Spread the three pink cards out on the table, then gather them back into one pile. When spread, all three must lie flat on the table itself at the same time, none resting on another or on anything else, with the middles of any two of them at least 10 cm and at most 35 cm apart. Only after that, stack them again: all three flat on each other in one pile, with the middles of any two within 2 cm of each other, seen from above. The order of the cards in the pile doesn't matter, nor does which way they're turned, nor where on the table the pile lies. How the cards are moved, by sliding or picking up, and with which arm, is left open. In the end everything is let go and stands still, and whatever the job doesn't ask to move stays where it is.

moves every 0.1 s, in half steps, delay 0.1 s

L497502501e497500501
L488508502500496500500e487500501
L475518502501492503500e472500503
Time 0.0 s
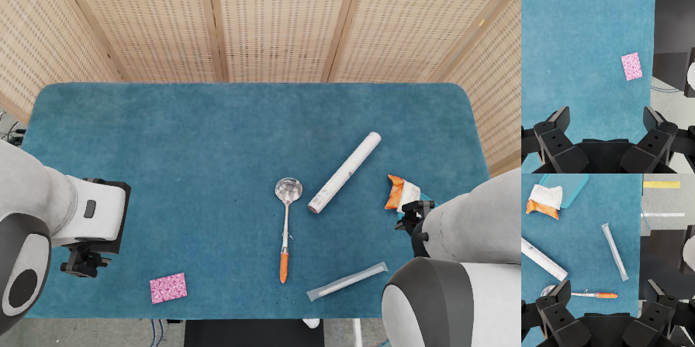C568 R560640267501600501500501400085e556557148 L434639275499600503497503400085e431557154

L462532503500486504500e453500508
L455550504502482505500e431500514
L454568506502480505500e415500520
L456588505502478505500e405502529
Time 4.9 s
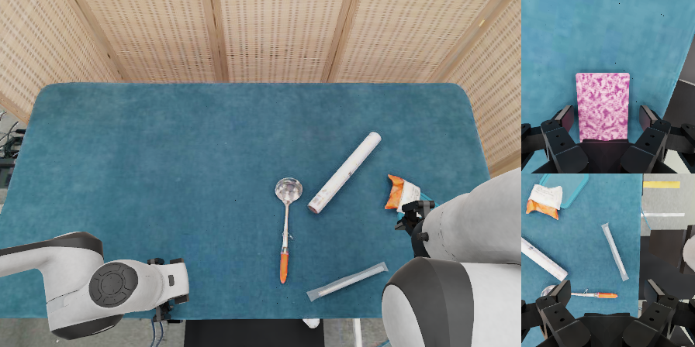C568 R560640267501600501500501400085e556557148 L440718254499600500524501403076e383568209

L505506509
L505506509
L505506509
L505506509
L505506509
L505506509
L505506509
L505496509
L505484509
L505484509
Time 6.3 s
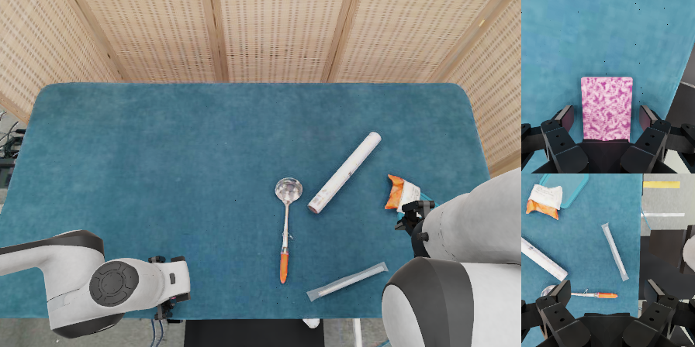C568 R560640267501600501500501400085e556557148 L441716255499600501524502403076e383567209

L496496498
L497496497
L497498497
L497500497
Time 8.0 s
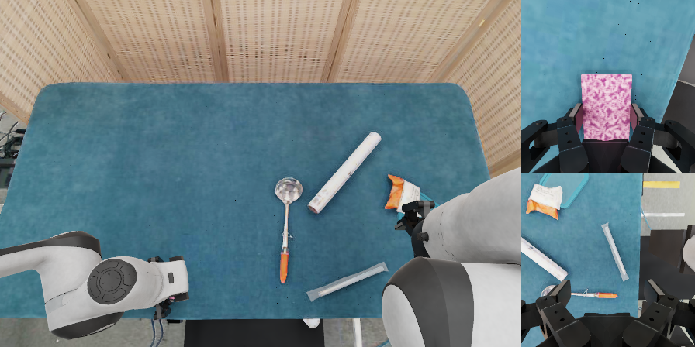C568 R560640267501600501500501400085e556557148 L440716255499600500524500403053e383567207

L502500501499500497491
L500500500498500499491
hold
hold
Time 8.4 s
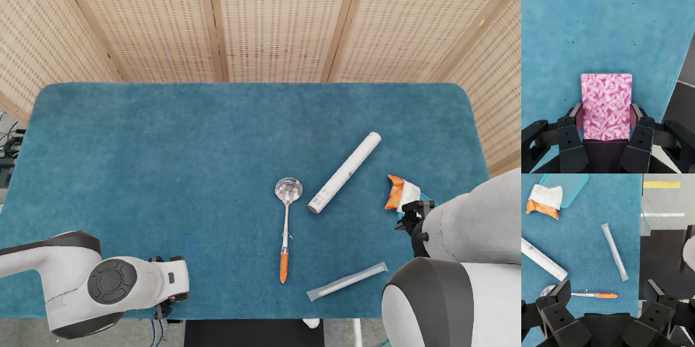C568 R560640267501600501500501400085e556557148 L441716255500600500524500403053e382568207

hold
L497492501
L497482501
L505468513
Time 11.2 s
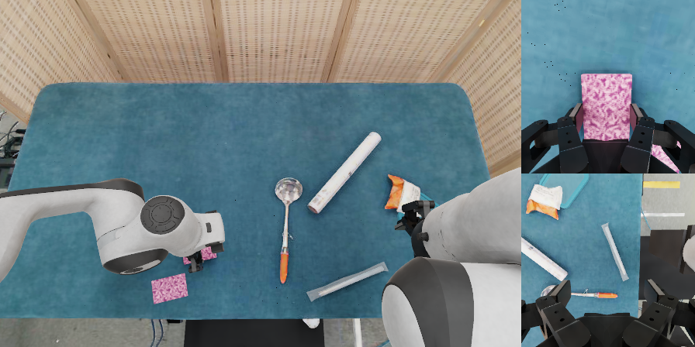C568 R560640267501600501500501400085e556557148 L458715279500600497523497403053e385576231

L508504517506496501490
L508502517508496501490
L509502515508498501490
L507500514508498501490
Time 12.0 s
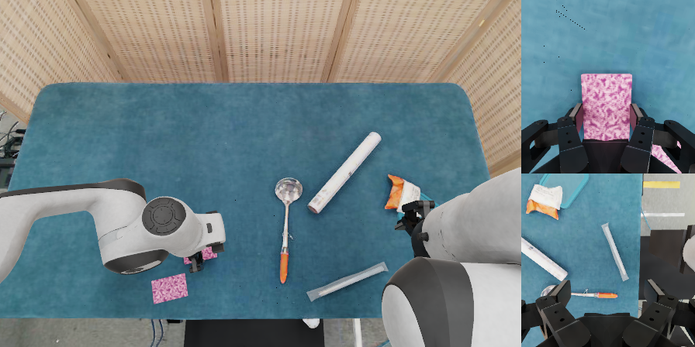C568 R560640267501600501500501400085e556557148 L458716279500600498523498403053e385577232

L506500511
L504500506
hold
hold
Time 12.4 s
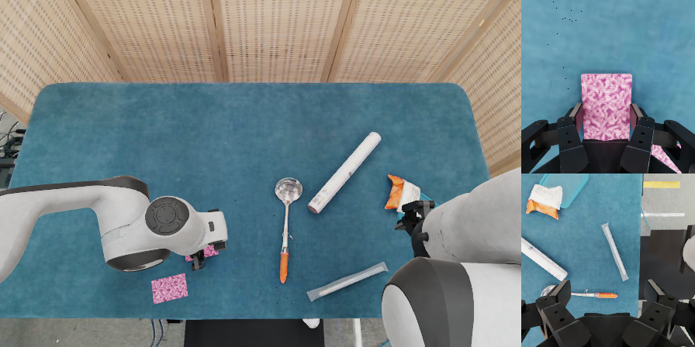C568 R560640267501600501500501400085e556557148 L459716281499600500523500403053e386577232

hold
hold
hold
L499498497500500500516
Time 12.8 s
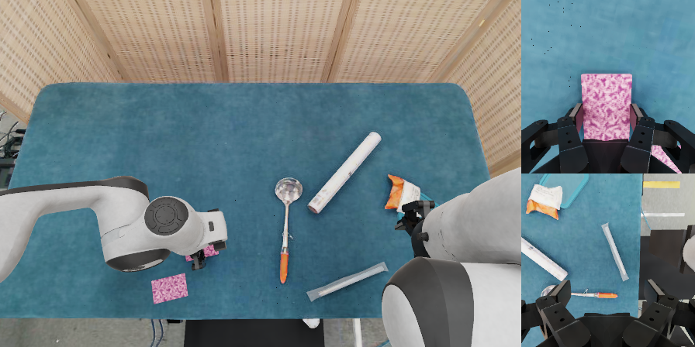C568 R560640267501600501500501400085e556557148 L459716281500600500524500403053e386577232

L499498497500500500516
L499498497500500500516
L499498497500500500507
hold
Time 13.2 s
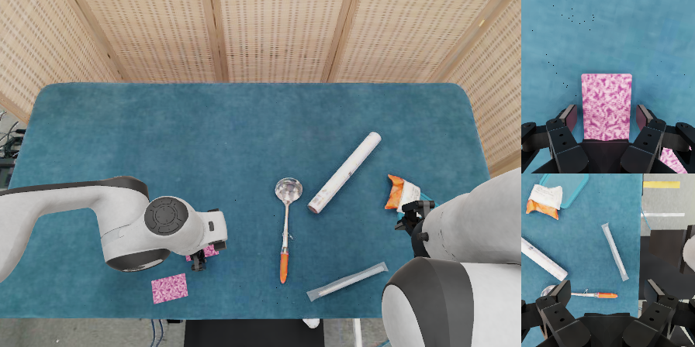C568 R560640267501600501500501400085e556557148 L459716281500600500524500403069e386577232

hold
hold
hold
hold
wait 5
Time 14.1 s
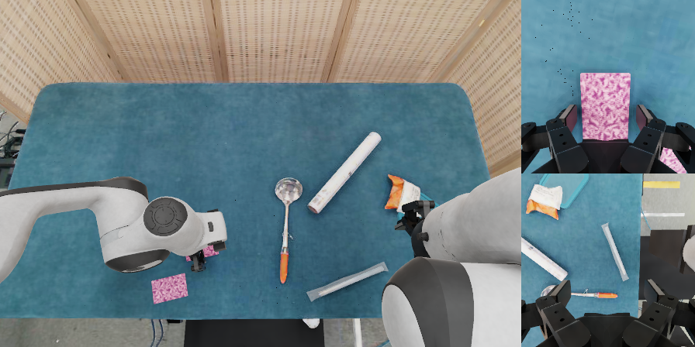C568 R560640267501600501500501400085e556557148 L459716281500600500524500403069e386577232

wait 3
L498500499500500500475
L497500501500500500475
L498500499500500500479
L500500500500500500488
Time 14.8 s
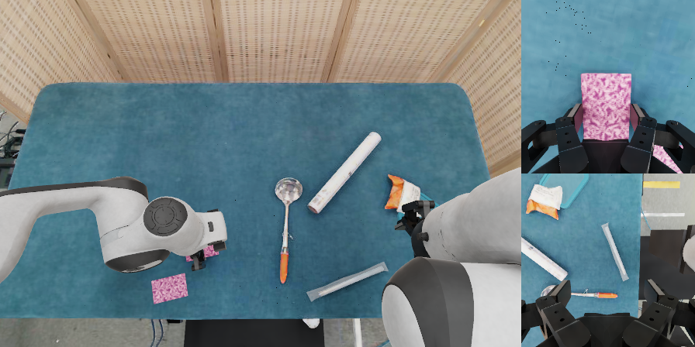C568 R560640267501600501500501400085e556557148 L459715281500600500524500403052e386577232

L498502499499500502492
L500502500499500502492
L500500500499500502492
hold
L500492500
L500482500
L487468501
L471458503
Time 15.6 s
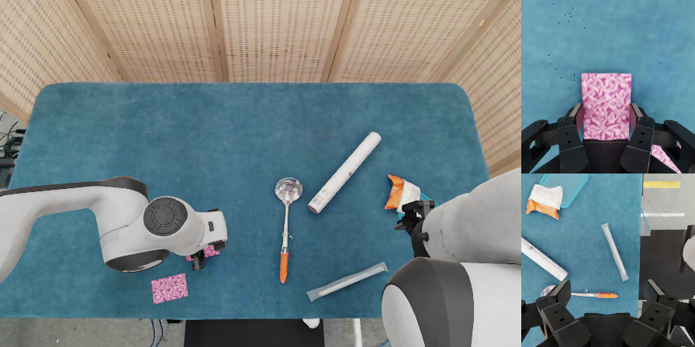C568 R560640267501600501500501400085e556557148 L460714281501600500524500403052e386576230

L437462504
L411470503
L422484499
L418490497
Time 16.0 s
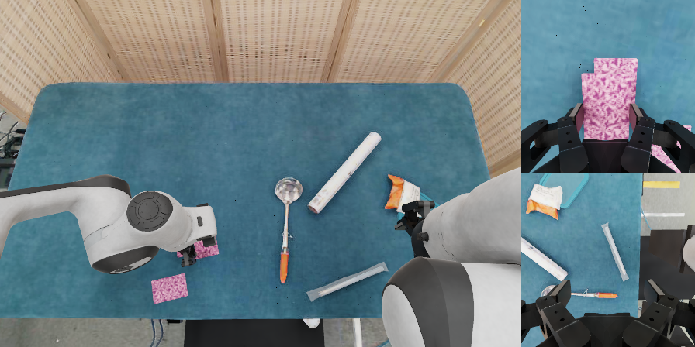C568 R560640267501600501500501400085e556557148 L450709283500600501525501403052e384573223

L420494498
L428494500
L425496502
L429500502
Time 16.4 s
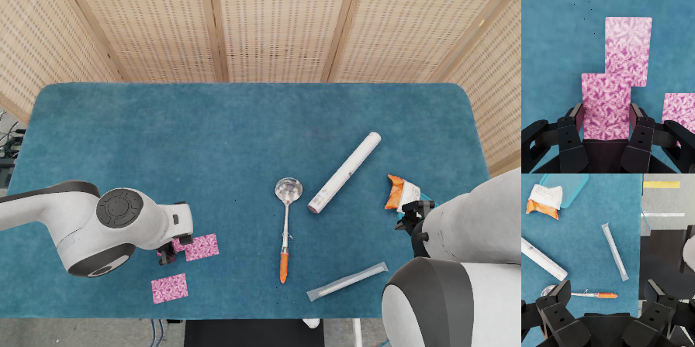C568 R560640267501600501500501400085e556557148 L439709284499600501525501403052e381572216

L434502502
L456502501
L464508502
L470512504
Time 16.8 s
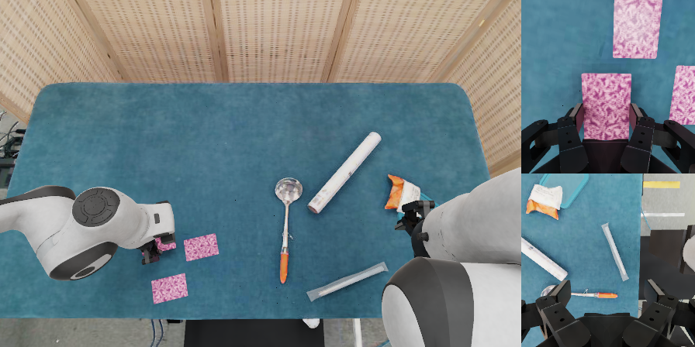C568 R560640267501600501500501400085e556557148 L430709283499600500525501403052e379572211

L473514506
L479516508
L487518510
L493516510
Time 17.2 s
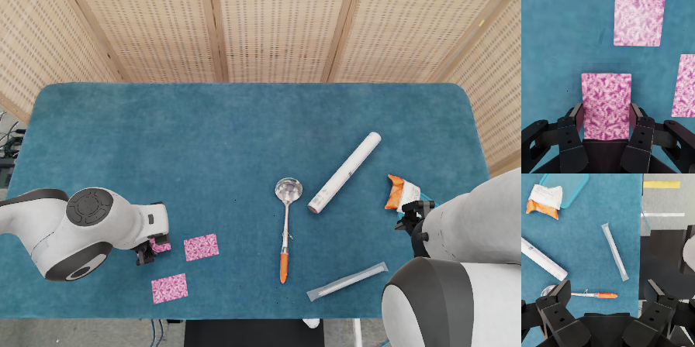C568 R560640267501600501500501400085e556557148 L427711283499600499526499403053e378572211

L501516513
L504518515
L506518516
L508518517
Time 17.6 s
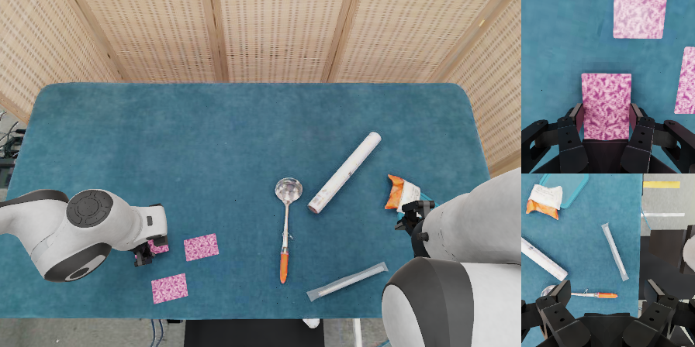C568 R560640267501600501500501400085e556557148 L426713282498600499524499403053e378573212

L509516515
L511516516502500494490
L511514516502500494490
L511512516502498494490
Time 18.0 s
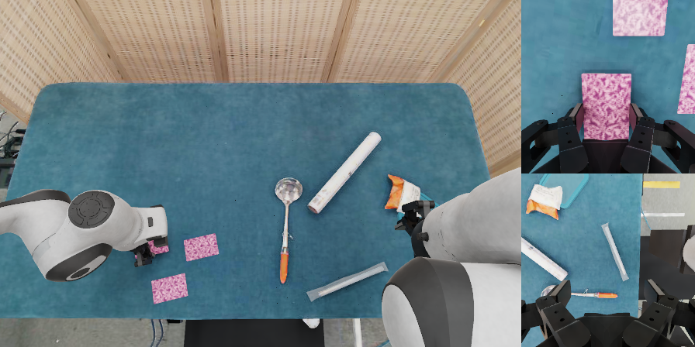C568 R560640267501600501500501400085e556557148 L426714282498600499523499403053e378573213

L511510516502498494490
L511510516
L511508516
L511508516
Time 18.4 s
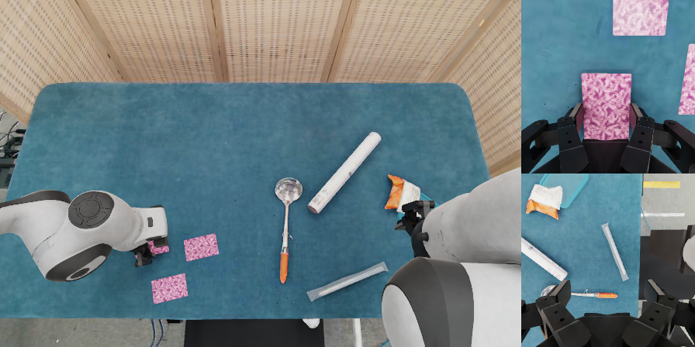C568 R560640267501600501500501400085e556557148 L426715283498600499524500403053e377574213

L510506513
L507506509
L505504504
hold
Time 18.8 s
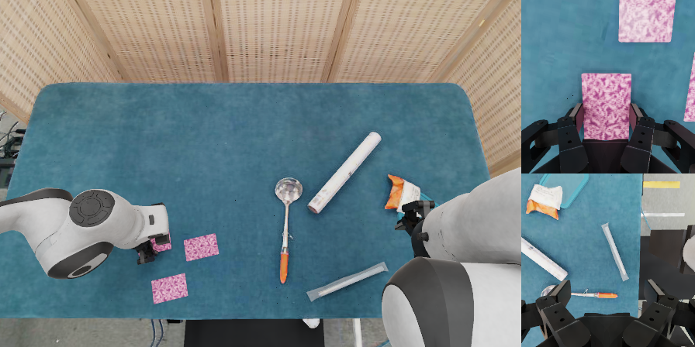C568 R560640267501600501500501400085e556557148 L427716284500600500524500403053e376576214

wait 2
L496498498
L496498498
L496498498
L496498498
L496498498
L496498498
L496498498
L496498498
L496498498
L496498498
L496498498
hold
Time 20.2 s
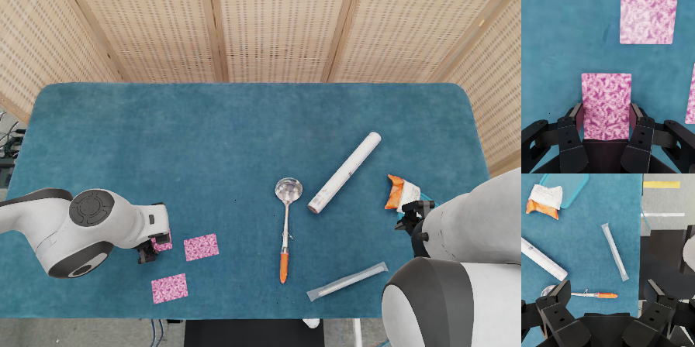C568 R560640267501600501500501400085e556557148 L427716284501600500524500403053e375576214

hold
hold
hold
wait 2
L502500496500500500524
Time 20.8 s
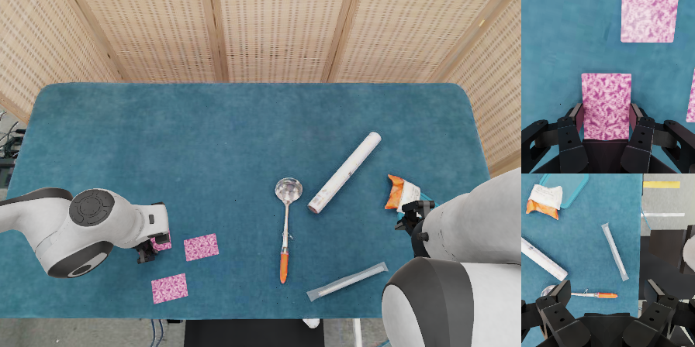C568 R560640267501600501500501400085e556557148 L427716285500600500524500403053e376576214

L502500496500500500524
L501500498500500500523
L500500500500500500514
L498490499500500500505
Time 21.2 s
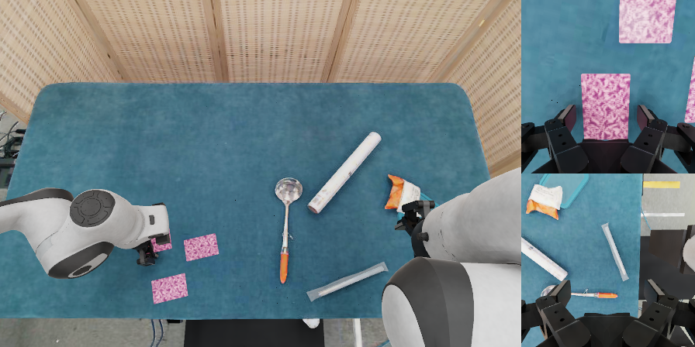C568 R560640267501600501500501400085e556557148 L427716284500600500524500403076e376576214

L498482499
L504472486
L508464471
L519468445
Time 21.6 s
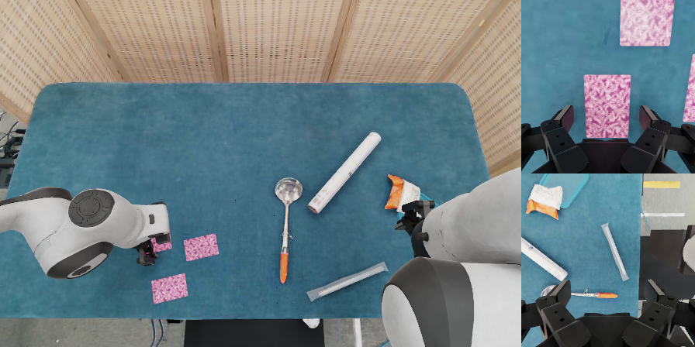C568 R560640267501600501500501400085e556557148 L428712284500600501524501403076e377574212

L527476422
L524486430
L530492426
L534494425
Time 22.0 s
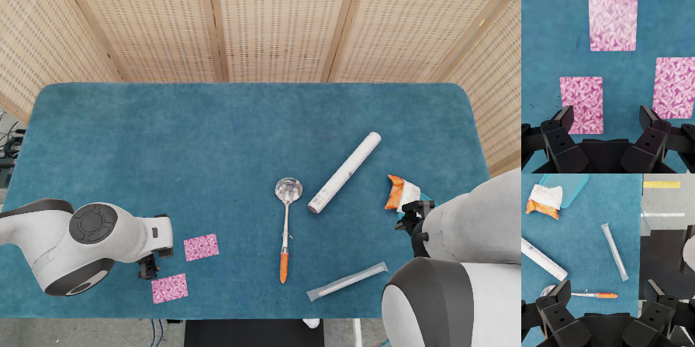C568 R560640267501600501500501400085e556557148 L432710274498600499523500403076e380569206

L536494433
L536498431
L534500436
L532502442e511486479
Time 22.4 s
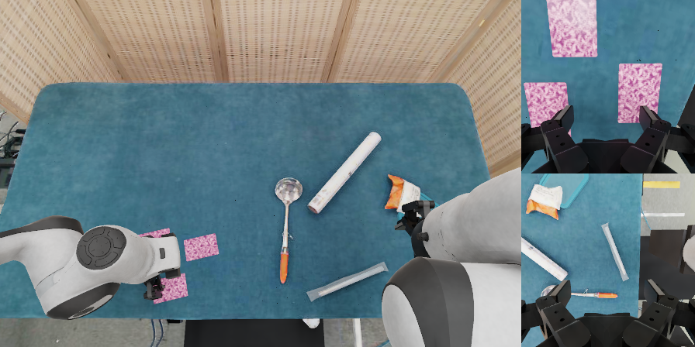C568 R560640267501600501500501400085e556557148 L437710263498600498523499403076e383566203

L524500465e503494482
L520504474504498495500
L520506485505498493500
L518508488505498493500
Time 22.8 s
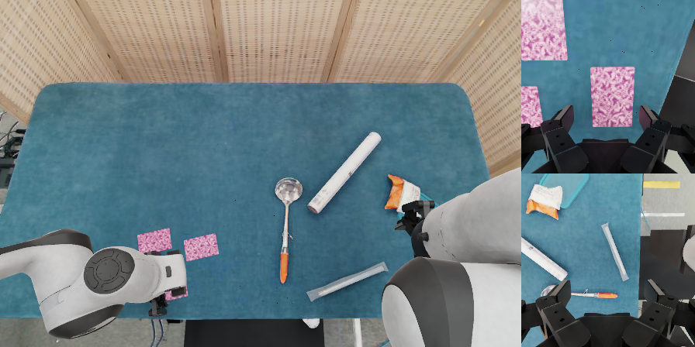C568 R560640267501600501500501400085e556557148 L439711256497600498523499403076e384565202

L516514494505500493500
L513516501502500494500
L510514507502500494500
L510512511502500494500
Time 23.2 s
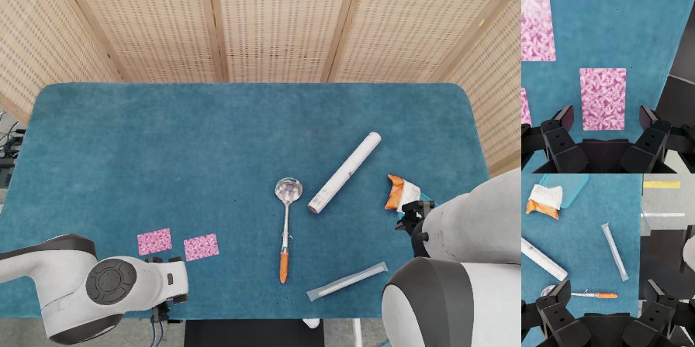C568 R560640267501600501500501400085e556557148 L440713253498600498524499403076e384566203

L510512517504500495500
L509512519504500495500
L509512519505500493500
L511510520503500493500
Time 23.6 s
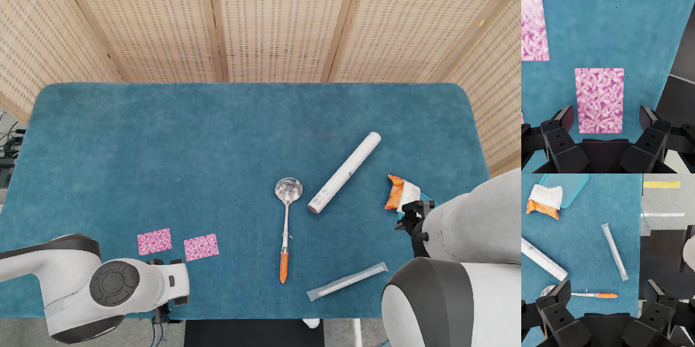C568 R560640267501600501500501400085e556557148 L440715253497600498524499403076e383566206

L512508518503500493500
L514506519503500493500
L515504520503500493500
L516504518503500493500
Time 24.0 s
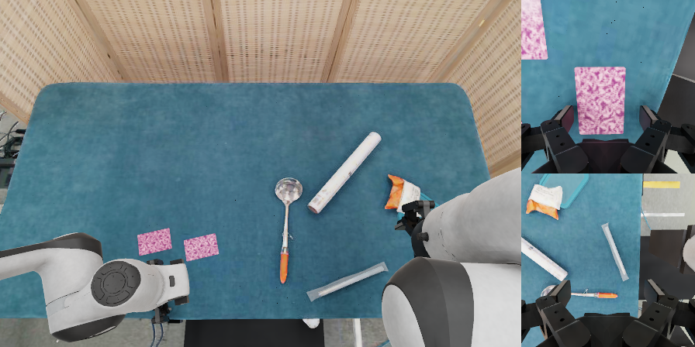C568 R560640267501600501500501400085e556557148 L439716253496600498523499403076e383567207

L516502518504500491500
L514502517504500491500
L514500517504498491500
L514500517504498491500
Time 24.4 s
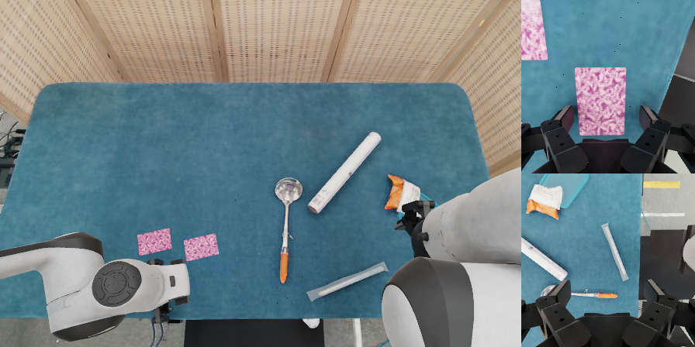C568 R560640267501600501500501400085e556557148 L440716253497600499523500403076e383567208

L513500514503498493500
L510500511
L508500506
L506500502
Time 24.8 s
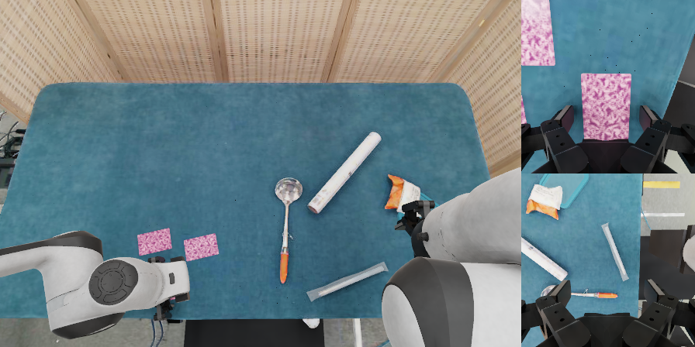C568 R560640267501600501500501400085e556557148 L441716255500600500524500403076e382568208

hold
hold
hold
hold
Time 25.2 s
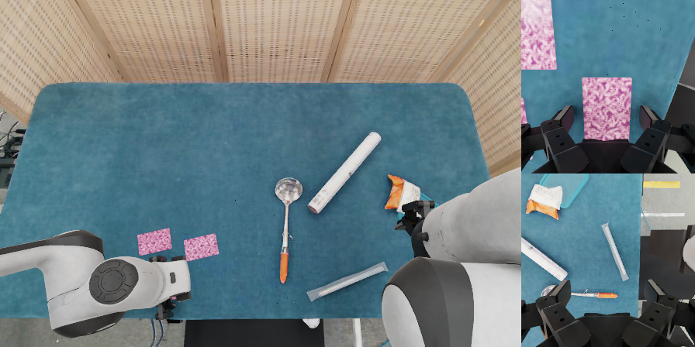C568 R560640267501600501500501400085e556557148 L441716255500600500524500403076e381569208

hold
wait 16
L501500498500502500468
L501500498500502500468
L500500500500500500471
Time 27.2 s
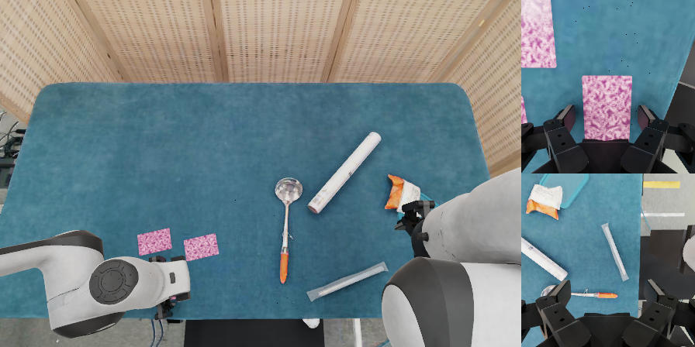C568 R560640267501600501500501400085e556557148 L441716255500600500524500403063e382568208

L500500500498500499481
L500500500498500499490
L500500500500500500500
hold
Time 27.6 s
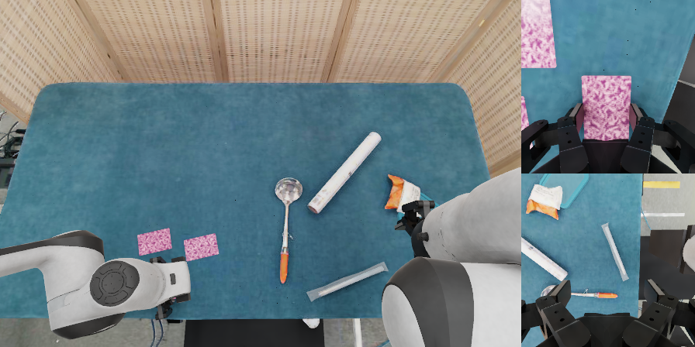C568 R560640267501600501500501400085e556557148 L441716255499600501523501403053e382568208

hold
L500500500500500500514
L500490500498500499492
L500480500498500499492
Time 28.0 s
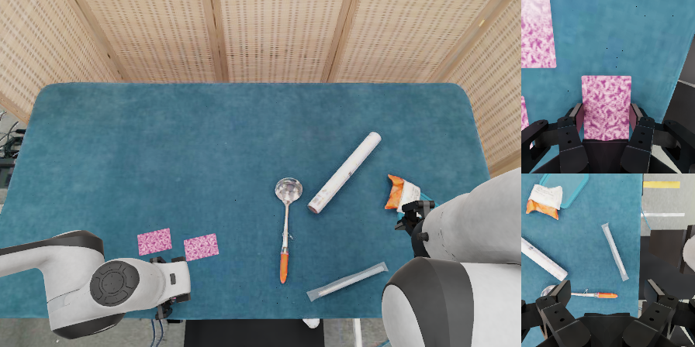C568 R560640267501600501500501400085e556557148 L441716255499600501523501403059e383567207

L509468510498500499485
L512458518498502499495
L525464539
L500500500500500500500
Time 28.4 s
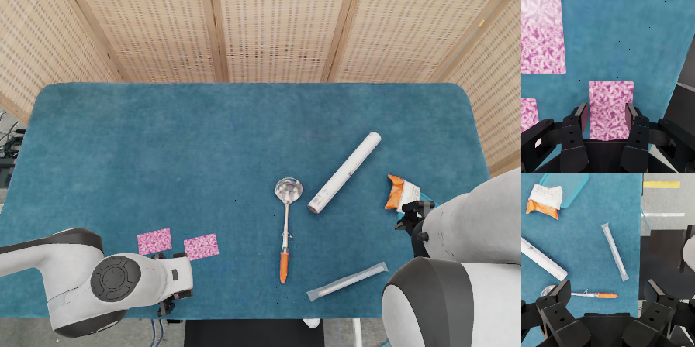C568 R560640267501600501500501400085e556557148 L444711258500600501524501403044e384566206

L500500500
L496502494
hold
L503496503
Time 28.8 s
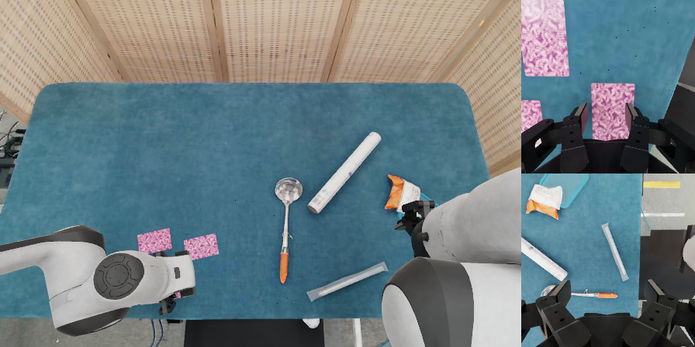C568 R560640267501600501500501400085e556557148 L444711258499600501524502403044e386565206

L504496502e493504495
L497498497500500496532
L492498492498500495532e493500480
L486502487498500495528e492500477
L486504483498502495519
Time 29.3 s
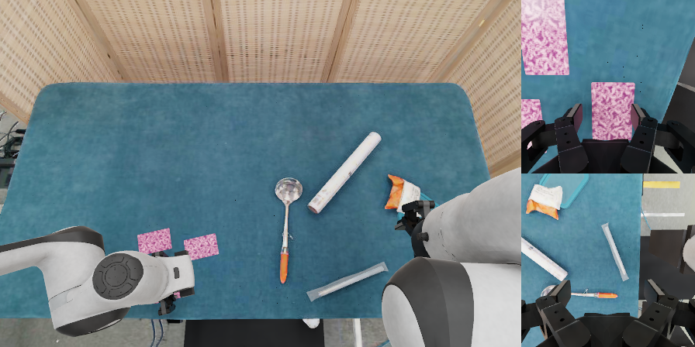C568 R560640267501600501500501400085e556557148 L443711257499600501525501403066e385565206

L487508486498502495510
L490512487
L492516492
L495518496
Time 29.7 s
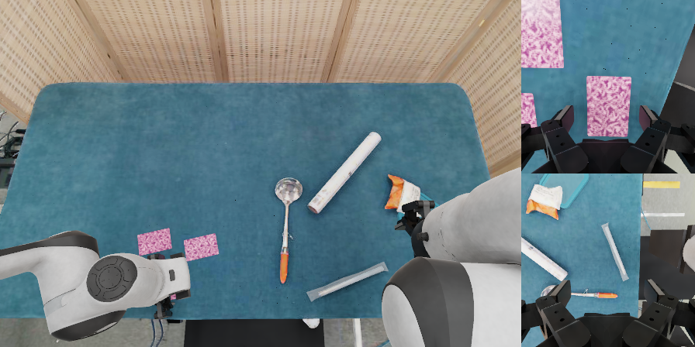C568 R560640267501600501500501400085e556557148 L441713255500600500526500403075e385565205

L501518498
L504516502
L506512507
L506510511
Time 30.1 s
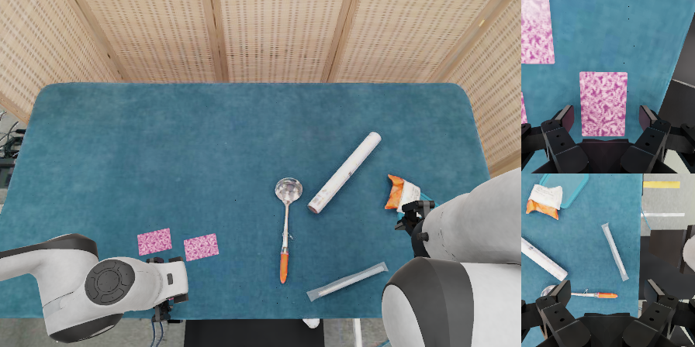C568 R560640267501600501500501400085e556557148 L441715254500600499524499403075e384566206

L506508511
L506506511
L508506512
L509504510
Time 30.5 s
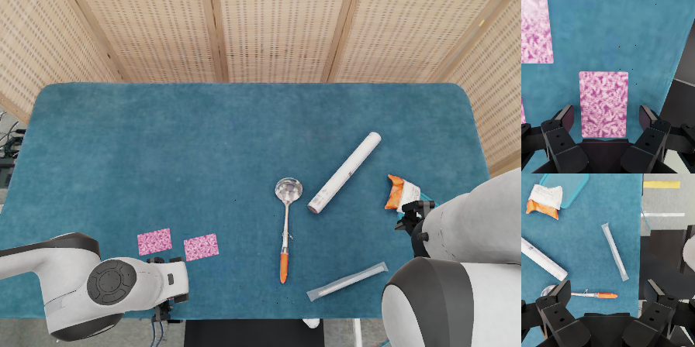C568 R560640267501600501500501400085e556557148 L440715254499600499524500403075e384566207

L509504510
L508502508
L507502505
L503500503
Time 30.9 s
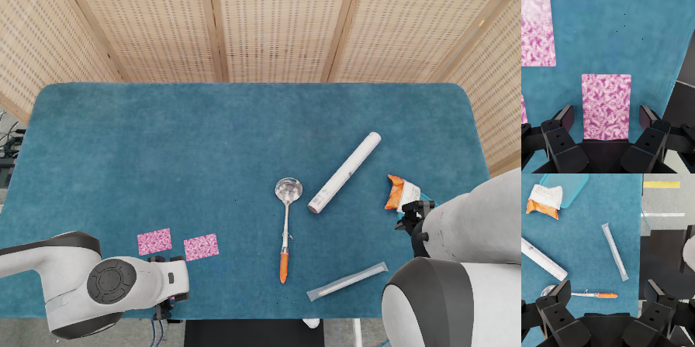C568 R560640267501600501500501400085e556557148 L441716255501600500524500403075e383567208

L502500501
hold
hold
hold
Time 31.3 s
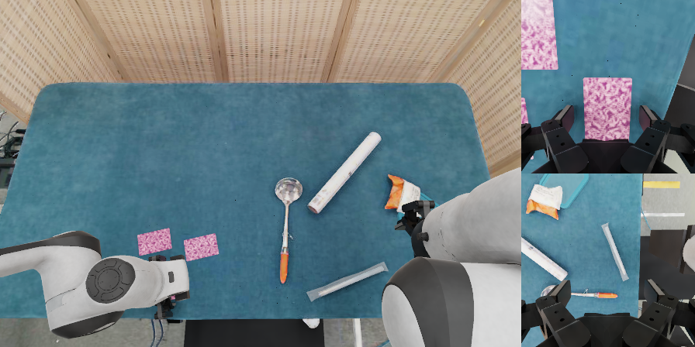C568 R560640267501600501500501400085e556557148 L442716255502600500524500403075e382568208

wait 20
L500502500
hold
hold
hold
hold
hold
hold
hold
hold
hold
hold
